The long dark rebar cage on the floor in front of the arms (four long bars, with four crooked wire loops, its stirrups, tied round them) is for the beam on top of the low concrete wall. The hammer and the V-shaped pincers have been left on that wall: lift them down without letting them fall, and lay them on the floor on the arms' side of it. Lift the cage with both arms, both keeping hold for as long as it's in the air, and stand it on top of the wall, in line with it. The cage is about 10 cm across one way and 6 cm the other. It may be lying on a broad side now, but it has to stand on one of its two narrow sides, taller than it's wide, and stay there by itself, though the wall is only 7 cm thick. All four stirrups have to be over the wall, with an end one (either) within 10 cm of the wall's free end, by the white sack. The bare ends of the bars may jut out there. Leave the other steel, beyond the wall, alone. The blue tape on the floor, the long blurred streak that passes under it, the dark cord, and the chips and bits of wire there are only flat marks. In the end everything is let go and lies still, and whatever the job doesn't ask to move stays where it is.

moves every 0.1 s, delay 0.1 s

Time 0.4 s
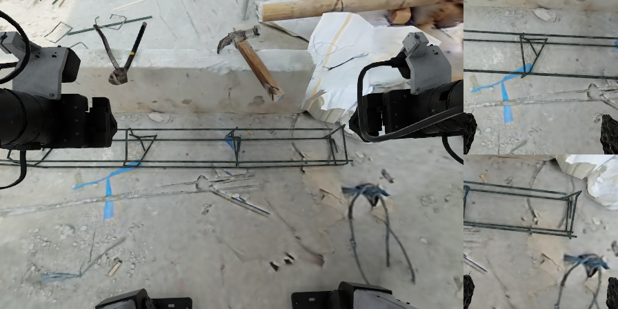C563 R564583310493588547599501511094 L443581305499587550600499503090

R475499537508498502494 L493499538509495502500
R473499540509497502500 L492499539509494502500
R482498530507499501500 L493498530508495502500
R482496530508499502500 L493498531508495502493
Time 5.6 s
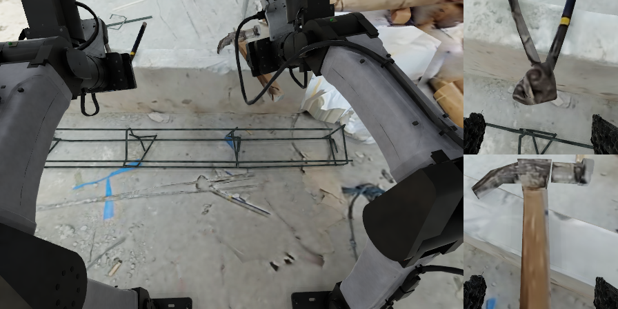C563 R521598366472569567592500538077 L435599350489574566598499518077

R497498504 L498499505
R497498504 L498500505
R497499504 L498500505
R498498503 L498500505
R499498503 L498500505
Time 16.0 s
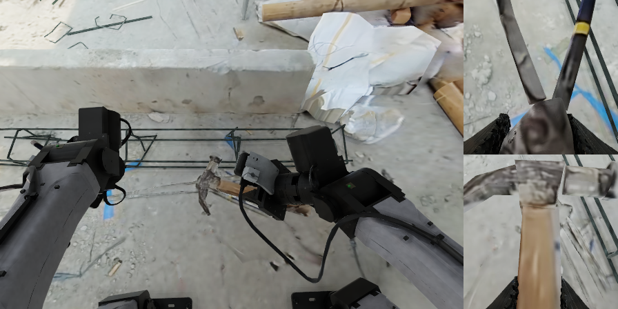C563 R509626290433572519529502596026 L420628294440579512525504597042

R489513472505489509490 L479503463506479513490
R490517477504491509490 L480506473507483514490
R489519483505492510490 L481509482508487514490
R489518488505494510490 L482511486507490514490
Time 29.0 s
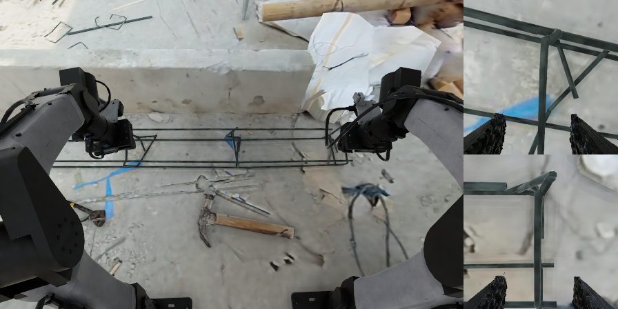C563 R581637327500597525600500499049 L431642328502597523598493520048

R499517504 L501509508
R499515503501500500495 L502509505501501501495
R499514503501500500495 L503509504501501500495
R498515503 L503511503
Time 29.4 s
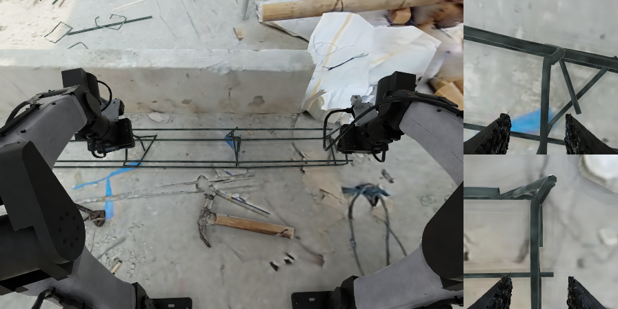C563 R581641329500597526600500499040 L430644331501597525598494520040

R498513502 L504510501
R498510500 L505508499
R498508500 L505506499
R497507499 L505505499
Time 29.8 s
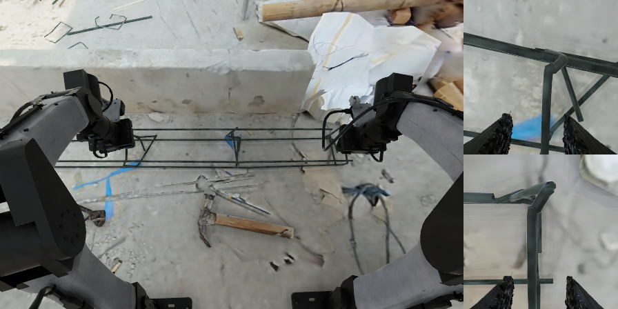C563 R582642329500597526600500499039 L430645332501597526598494520039

R498507499 L505505498
R497507499 L505505498
R497507499 L505505498
R497507499 L505505498
R497508499 L505505498
R497507499 L505505498
R498506499501500500462 L505505498499501500462
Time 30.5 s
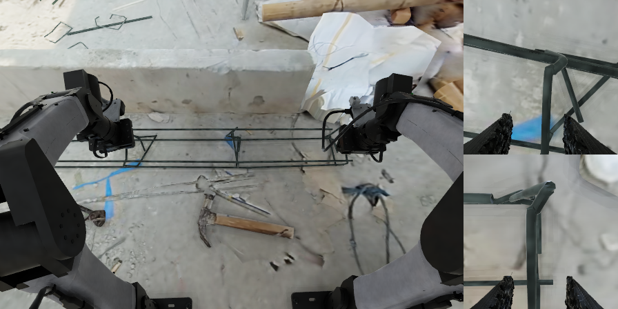C563 R582643329500597526600500499039 L429645332501597526598494520039

R498505500501500500462 L505505498499501500462
R498505499501500500485 L504504498499501500485
R502504499 L500504497
R501504499 L500504497
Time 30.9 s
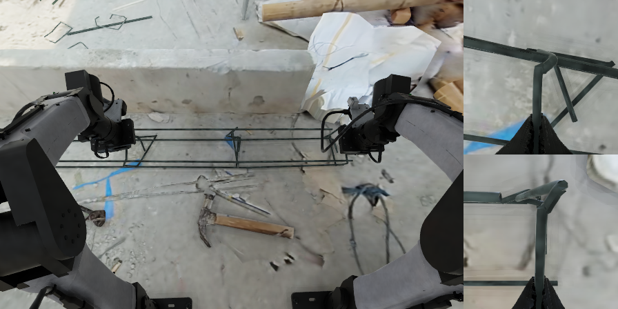C563 R581643329499597526600501500005 L431645332503596526598492519005

R501504499 L500504497
R501501499 L500500497
R502497499 L500497497
R501498499 L500497497
R501498499 L500497498
R502498499 L500497498
R501498499 L500497498
R501498499 L500497497
R501498499 L500497497
R501498499 L500497498
R502498499 L500497498
R501498499 L500497498
R501498499 L500497497
R501498499 L500497497
R501498499 L500497498
R501498499 L500497498
R501495500 L499489505503500502496
R501493501502501499496 L497481513508500502496
R501491501502500500496 L496474520512500503496
R501488502 L495466528516500503496
R501488502 L494466527516500503496
R501488502 L494467527516500504496
R501488502 L494467527516500504496
R501488502 L494467527516500504496
R501488503503500500496 L494467527516500504496
R501488504504500500496 L494467527516500504496
R501487504504500500496 L494467527516500504496
R501486505504500500496 L494467526515500504496
R501486505504500500496 L494468526515500504496
R500486505504500500496 L494469525515500504496
R500485506505500501496 L494469525515500504496
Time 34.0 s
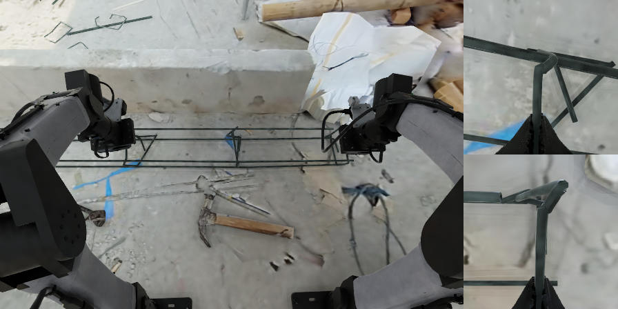C563 R581642329500596526600500500005 L431645333503596527598492518005

R500484507505500501496 L493469525515500504496
R500484508506500501496 L493470525514500504496
R500485509506500501496 L493471524514500504496
R500484509506499501496 L493471524514500504496
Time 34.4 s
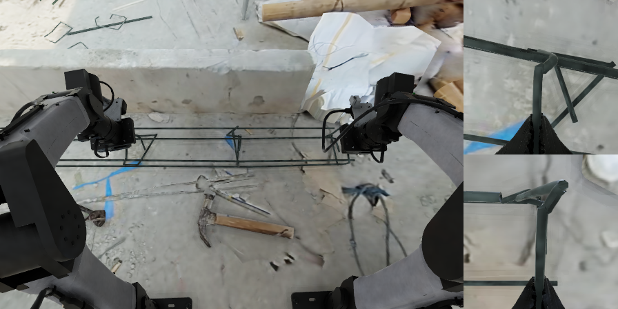C563 R581641329500596527600500500005 L431644333503596527598491518005

R500483510507499501496 L493471524514500504496
R496475507509499501496 L490463518515500503496
R492467504511499501496 L488455512516500503496
R485457499513499501496 L482445502517499502496
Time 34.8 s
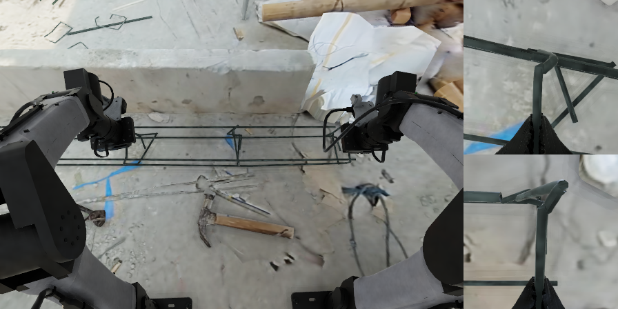C563 R581640329501596528600499499005 L431644333504596528598491518005

R477455495513498502496 L478438491516499501496
R470460496511498503496 L469440489515499501496
R465467497508498503496 L465445489512499502496
R464472499507499503496 L464450493511499502496
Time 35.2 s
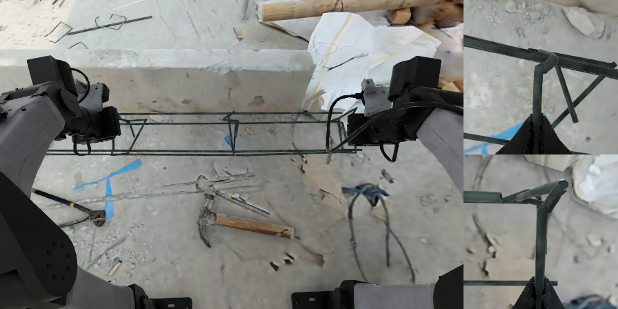C563 R576622328502591542600498499005 L426629333504590542598487517005

R466470501507499503496 L464448500511500502496
R470468505509500503496 L469447505513500501496
R475466508509500502496 L473447507514500501496
R484474510508500502496 L482459508513500500496
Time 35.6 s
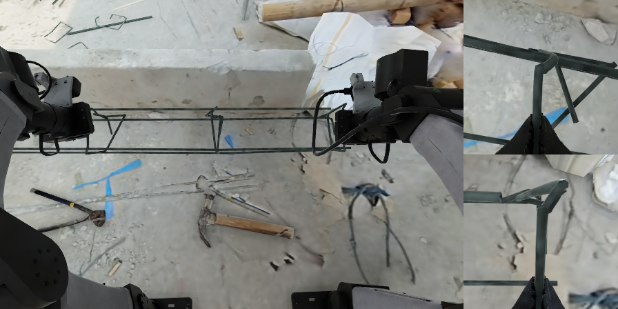C563 R566616326501589545600499500005 L417620330503589546598488517005

R490482509506499502496 L490469507510501500496
R495489508505500502496 L494475507509501500496
R495489509506499502496 L495476508509501500496
R495489510507499502496 L495475508509501500496
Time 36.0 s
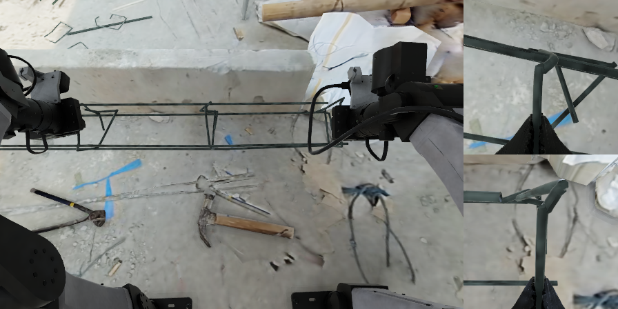C563 R564613326501588547600499500005 L414617330503588547598488517005

R495489511507499502496 L495475509509501500496
R495489512507499502496 L495475508509500500496
R495489513508499502496 L495475508509500500496
R495489514508499502496 L495476508509500500496
R495489514509499502496 L495476508509500500496
R495488515509499502496 L495476508509500500496
R495488516510499502496 L495476508509500500496
R495488516510499502496 L495476508509500500496
R495489516509499502496 L495477508509500500496
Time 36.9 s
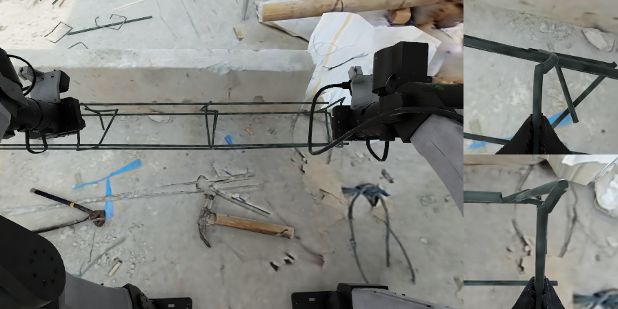C563 R564612326501588548600499500005 L414616331503588548598488517005

R495490515509499502496 L495480506508500500496
R496493514507499502496 L497484505506500500496
R497494513507499502496 L498486504506500500496
R497494513507499501496 L498486504505500500496
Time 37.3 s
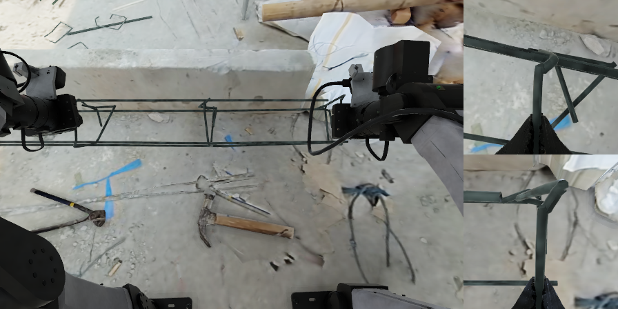C563 R563611327501587550600499500005 L414615331503587550598487516005

R497494513507499501496 L498486504505500500496
R497494513507499501496 L498486504505500500496
R497494513506499501496 L498487504505500500496
R497495513506499501496 L498488503505500500496
R497495512506499501496 L499490503505500500496
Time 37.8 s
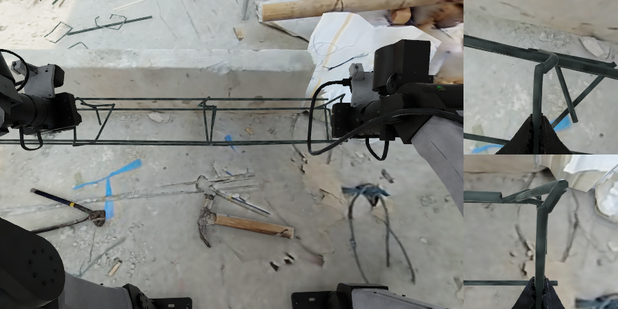C563 R563611327500586551600500500005 L413614332503586551598487516005

R498495511505499501496 L499490503504500500496
R498496511505499501496 L499491503504500500496
R498496511505499501496 L499490503504500500496
R498496511505499501496 L499490503504500500496
R498496511505499501496 L499490503504500500496
R498495511505499501496 L499491503504500500496
R498496511505499501496 L499491502504500500496
R499496510505499501496 L499492502504500500496
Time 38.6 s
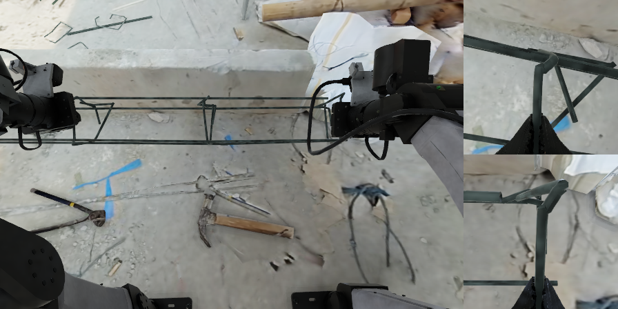C563 R563611327500586551600500500005 L413613332503586551598487516005

R499497509504499500496 L499493502503500500496
R500497509504499500496 L500494502503500500496
R500497508504500500496 L500494502
R500497508504500500496 L500494502
R499497508504499500496 L500494502
R499497508504499501496 L500495502
R499497508504499501496 L500494502
R499497508504500500496 L500495502
R500497508504500500496 L500495502
R500497508504500500496 L500495503
R499498508504499500496 L500495503
R499498508504499500496 L500495503
R499498508504499500496 L500496503
R500497508504500500496 L500496502
R500498507503500500496 L500496502
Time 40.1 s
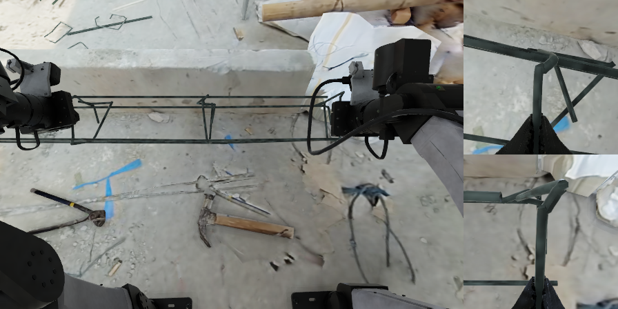C563 R563610328499585552600500500005 L413612332503585552598486516005

R500498507503500500496 L500496502
R500498507503500500496 L500496502
R500498507503500500496 L501497502
R500498507503500500496 L501496502
R500498506503500500496 L500496502
R500498506 L501497502
R497488511509500500496 L497485505508500502496
R495478515514500500496 L493474507513500503496
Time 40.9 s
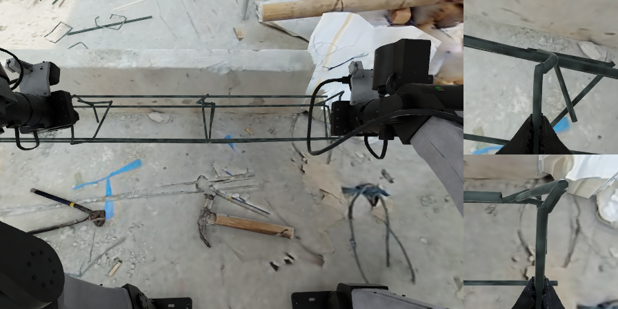C563 R563610329499585553600501501005 L413612332503585553598486516005

R490464515521500500496 L489460509521501503496
R489454514525501500496 L486451511526501503496
R488449513528501500496 L486448512529502503496
R489448513528502499496 L486449514530503503496
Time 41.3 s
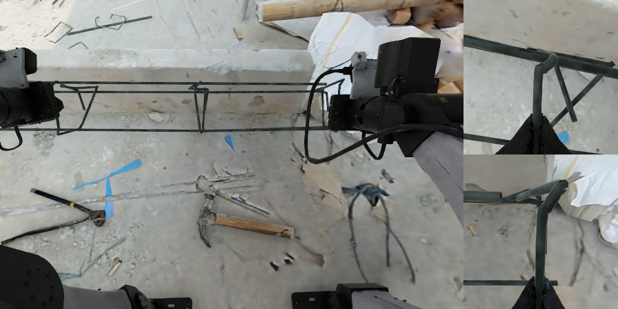C563 R559602331497574567600503502005 L409600332501574567598486515005

R489449513528502499496 L486452515530503503496
R489449514528502498496 L485453517531503503496
R491452516527503498496 L486455519530503504496
R491454517527503499496 L487455521530503505496
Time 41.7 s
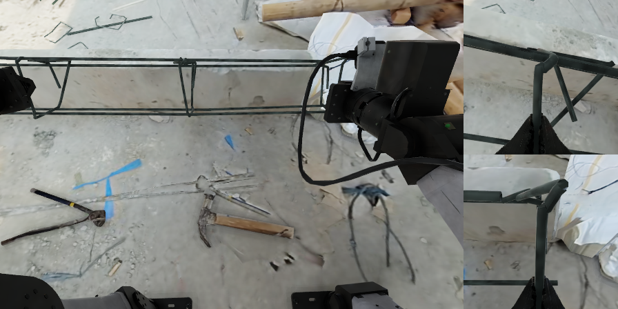C563 R553590333496556583600503503005 L404586333500556583598483511005

R493461521525503499496 L488459525528502505496
R495466524523503499496 L490463527527502506496
R496471528521503499496 L490468530525501506496
R495476531520503499496 L489472533524500506496
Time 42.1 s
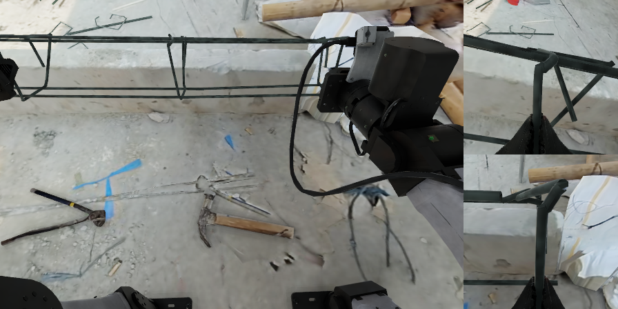C563 R550582338496539592600502504005 L400578337500539592598482508005

R494482535519503499496 L488477536523500506496
R494486536518503498496 L487484540522500506496
R497490538515503498496 L487490546521500505496
R500492540513504497496 L491493550519500505496
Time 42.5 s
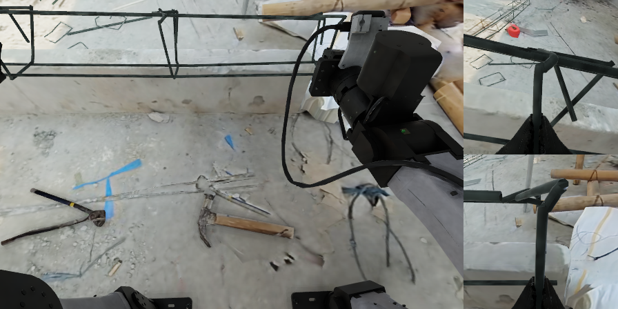C563 R547577347494524597600504505005 L397570343498524597598483507005

R502492540511503497496 L494492551518499505496
R503488540511503497496 L495486549517498505496
R504480540512503497496 L496475548519498506496
R504474541513503498496 L497464547521498506496
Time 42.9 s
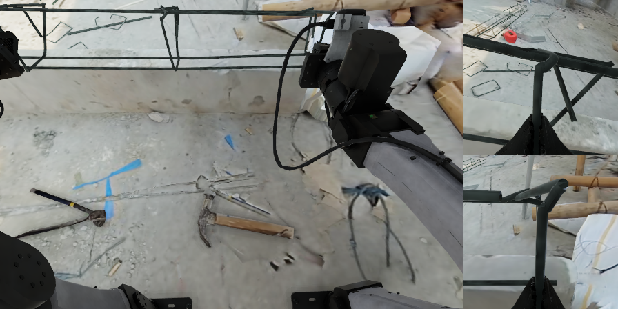C563 R546582357495520598600503504005 L396576354499520598598481505005

R505472541514502498496 L498459545522497506496
R505474541514502498496 L498461544522497506496
R506482538512502498496 L498467542521497506496
R505488536511502498496 L498474541520497506496
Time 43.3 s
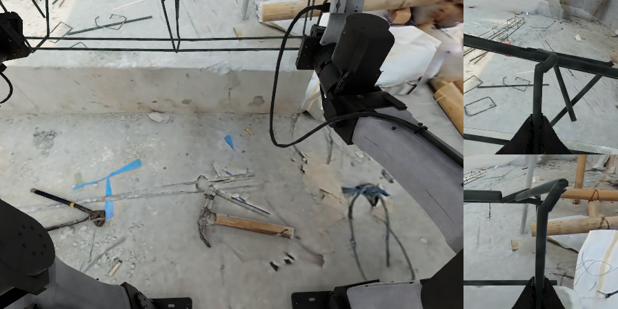C563 R545579368495513599600503504005 L396573364499513599598482503005

R505505527509502497496 L498493532518496505496
R505519519508502497496 L497508524516496505496
R505515512507502497496 L497505517515496505496
R505519508505502497496 L497509513514496505496
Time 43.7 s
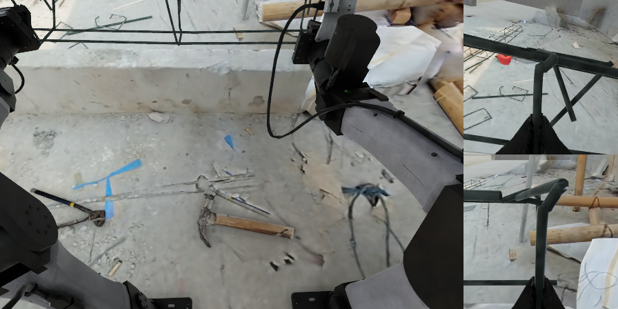C563 R545583374496508600600504504005 L396575371500508600598482502005

R506521506504502496496 L497514511513496504496
R505519505504502496496 L497516511511496503496
R505516505503502496496 L497517511509496502496
R505512506502502496496 L498517511508497502496
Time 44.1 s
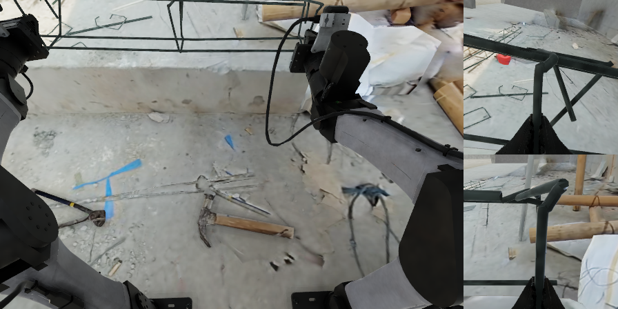C563 R546588374496507600600504504005 L396580371500507600598483501005

R505510505502502496496 L498518510507497501496
R505510505502502496496 L498520510506497500496
R505510505502502496496 L499523510505498500496
R504510505503502497496 L499525511504498499496
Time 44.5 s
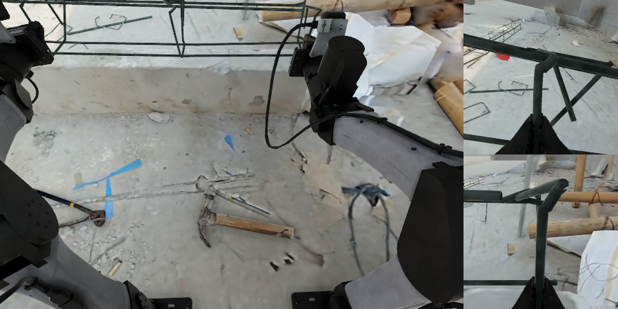C563 R546591374496508600600503504005 L396584372500508600598482501005

R504509505503502497496 L500525511504498499496
R504507505503502497496 L501525510504498499496
R504504505503502497496 L500521509504498499496
R504503505504502497496 L500520509504498499496
